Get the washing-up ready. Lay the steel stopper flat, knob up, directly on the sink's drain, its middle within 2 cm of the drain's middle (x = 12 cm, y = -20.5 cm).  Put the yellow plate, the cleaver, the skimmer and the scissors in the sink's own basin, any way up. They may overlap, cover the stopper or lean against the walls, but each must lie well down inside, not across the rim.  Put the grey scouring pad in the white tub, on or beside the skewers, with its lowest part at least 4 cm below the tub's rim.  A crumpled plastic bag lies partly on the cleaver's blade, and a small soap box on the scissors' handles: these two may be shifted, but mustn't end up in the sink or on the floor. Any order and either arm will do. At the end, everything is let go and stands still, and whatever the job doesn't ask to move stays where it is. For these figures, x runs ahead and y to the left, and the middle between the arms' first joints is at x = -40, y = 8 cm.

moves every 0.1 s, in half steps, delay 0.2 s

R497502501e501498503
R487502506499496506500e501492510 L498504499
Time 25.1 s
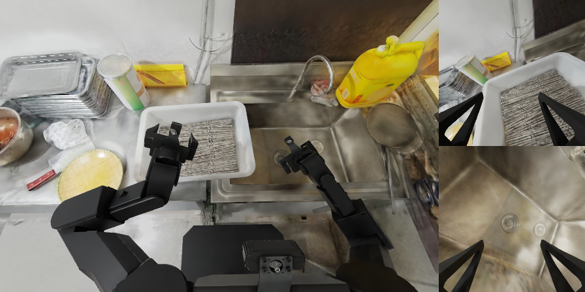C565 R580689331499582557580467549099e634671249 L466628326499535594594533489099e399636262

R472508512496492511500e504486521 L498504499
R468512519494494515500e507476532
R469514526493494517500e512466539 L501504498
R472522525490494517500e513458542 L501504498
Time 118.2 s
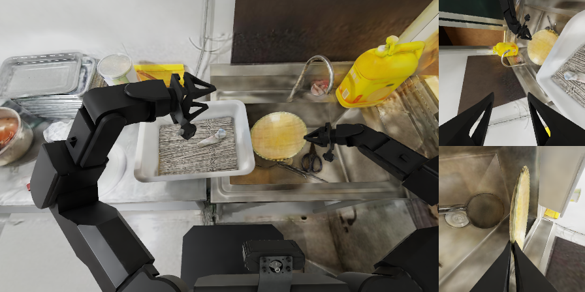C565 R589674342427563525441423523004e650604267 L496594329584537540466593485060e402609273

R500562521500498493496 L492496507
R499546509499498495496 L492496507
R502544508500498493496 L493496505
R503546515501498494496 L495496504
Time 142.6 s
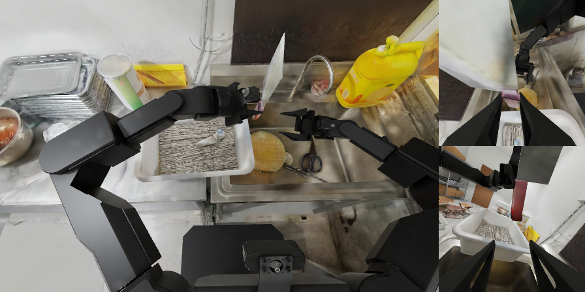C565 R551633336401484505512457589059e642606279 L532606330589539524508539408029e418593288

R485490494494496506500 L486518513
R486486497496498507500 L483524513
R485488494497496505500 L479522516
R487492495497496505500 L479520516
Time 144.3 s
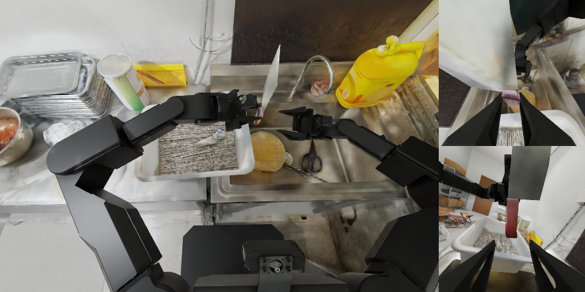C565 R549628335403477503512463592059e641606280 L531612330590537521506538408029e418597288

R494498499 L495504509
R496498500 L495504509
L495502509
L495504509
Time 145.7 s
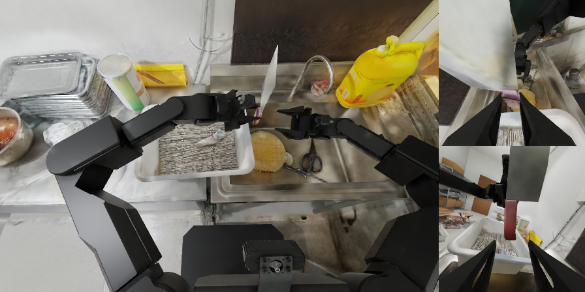C565 R546627336403477505513464593053e640606281 L531613330590537522507537407029e418597288

R465490496 L497500505
R465486496499500502500
R472490493
R479494493
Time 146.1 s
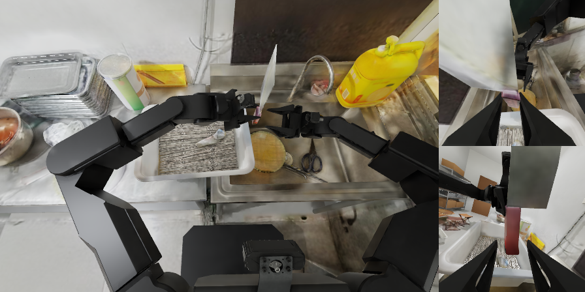C565 R537624335403476504512465593051e637606284 L530613331590537522508537407029e418598288

R482496499
R480494498
R485496494
R489496496
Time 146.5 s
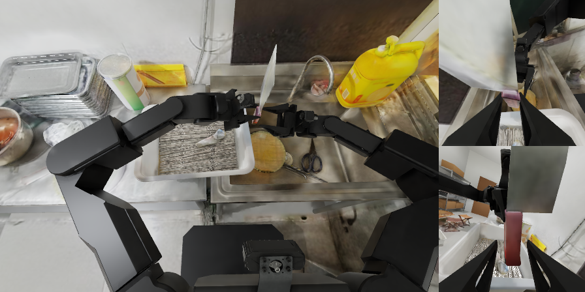C565 R533622335403476504512465593051e635606286 L530613331590537522508537407029e418598288

R489496499
R483496497
R481496496
R486496497
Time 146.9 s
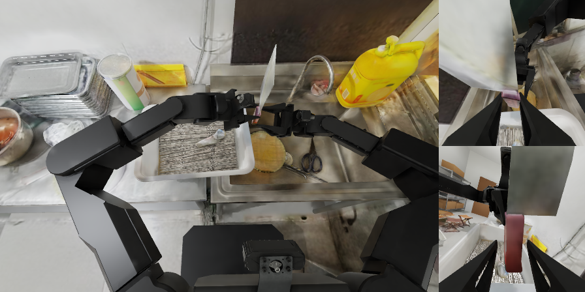C565 R531622335403476504512465593051e633606287 L530613331590537522508537407029e417598288

R493498496498500499460
R498498499500500500460
R499500497500500500464
R500502496501498498468
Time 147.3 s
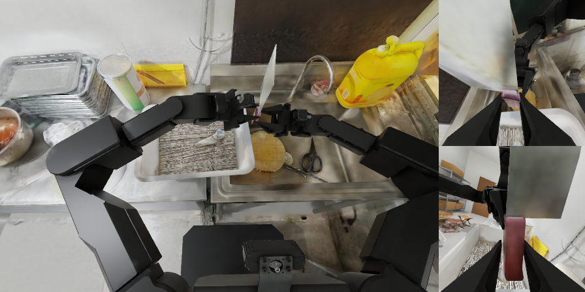C565 R528621335403476504512466593034e632606288 L530613331590537522507537407029e417598288

R500502496501498498468
R500502496500498500468
R500502496
R500502496
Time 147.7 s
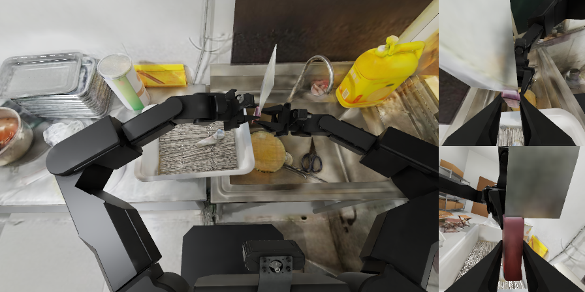C565 R528621335403476504512466593032e632606288 L530613331590537522507537407029e417598288

R500502496
R500502496
R499502497
hold
R499502497
R499502497
R499502497
R499502497
R499502497
hold
R499502497
R499502497 L500500500500500500537
R499502497 L500498500500500500537
L501500498500500500532
R501500505 L502502492502504501511
R500500507 L502502488
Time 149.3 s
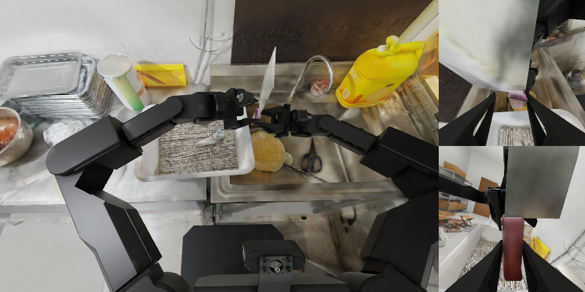C565 R528621334403476502510466593032e632606288 L530613333590536524510537408058e417598288

R501502505 L502502488
R501502505 L501500489
R531508506493504492490 L485490489
R561514507484506484490 L469478489
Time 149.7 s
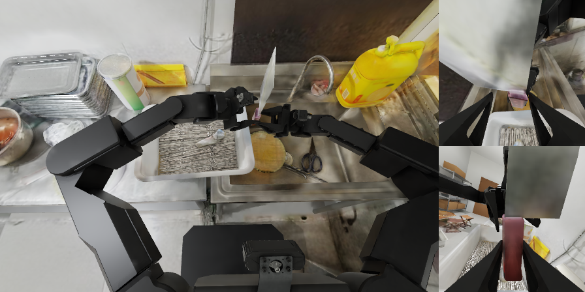C565 R528621334403476502511466593032e633605287 L530613333590537524509538408064e417598288

R580506513483510486490 L457470494
R590496519487514486490 L461458496
R582500517484512484490 L467450493
R577502514486510485490 L471452490
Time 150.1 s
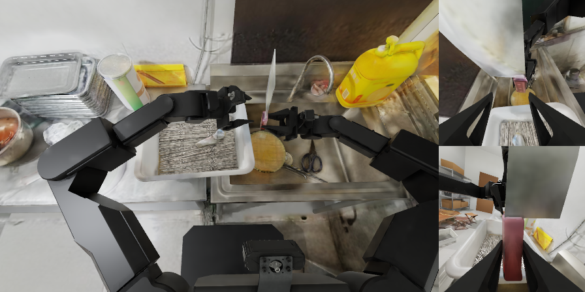C565 R537625333401487505508476597032e637603283 L524611332590537523509536407064e414597285

R583504520487512483490 L472450493
R588506523485512482490 L472448493
R586504524488512484490 L476448493
R582510526488514484490 L476446493
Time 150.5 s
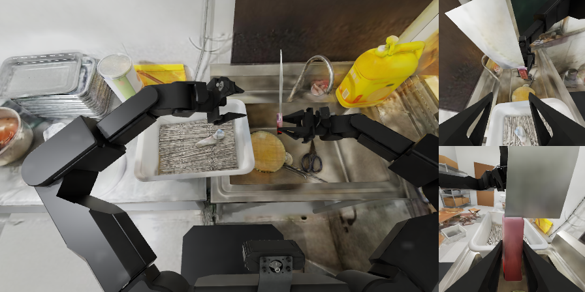C565 R550628332400501508507487599032e643599276 L518603332590537523508536407064e411593281

R579520522488514481490 L477446492
R575520522489512482490 L479446493
R570526522490512481490 L477448492
R568534523492512477490 L474448492
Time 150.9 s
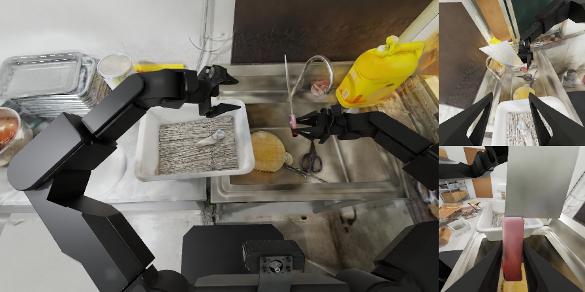C565 R563634333402516511510496599032e646596272 L514594332590537523509536407064e409589278

R563534518493510480490 L476448493
R558542519496510479490 L487464495
R554550519497508477490 L496482491
R548554516497506477490 L501494487
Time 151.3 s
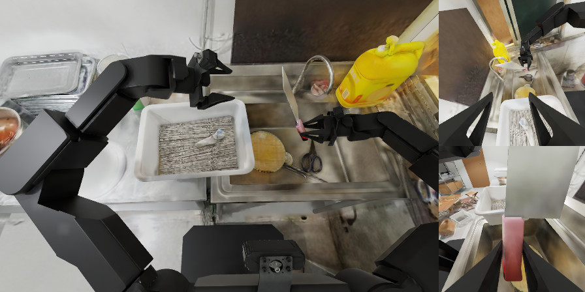C565 R572643335406532512513501599032e647594270 L509586332590537523509537407064e408585276

R546560517498506476490 L502494488
R542566515495508476490 L502494488
R540572511495506476490 L502494488
R526548508497504485490e499520506 L502496488
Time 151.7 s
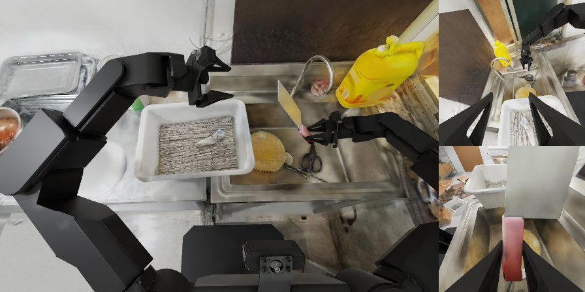C565 R581654336413548514516500599032e646595271 L509585333590536524510537408064e408585276

R519548511496504486490e498522508 L502494488
R522552515497506485490 L501494489
R529568519497506477490 L501494489
R517544510496504486490 L501496489
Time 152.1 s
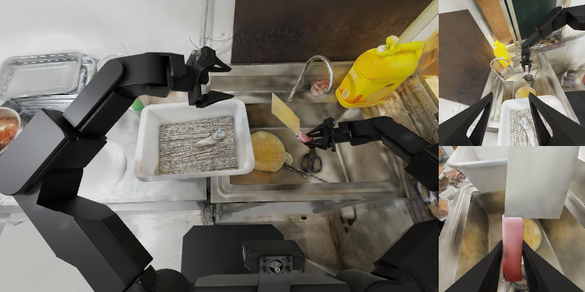C565 R586666337421559513517501599032e646598273 L509585332590537523509537408064e408585276

R514552508495504485490 L501496489
R515564511497504482490 L501496489
R514578512496504479490 L501496489
R511556504495502485490e492528514 L501496489
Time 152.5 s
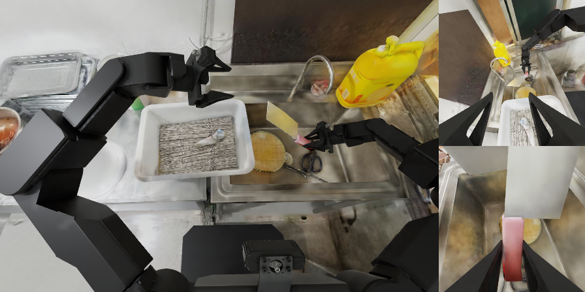C565 R589676339429569513519500598032e644600276 L509585332590537523509537408064e408585276

R510552506496502486490e490530513 L502498492
R505556519498506487490 L501500494
R503570518497506482490 L502500497
R499548511497504489490 L502500497
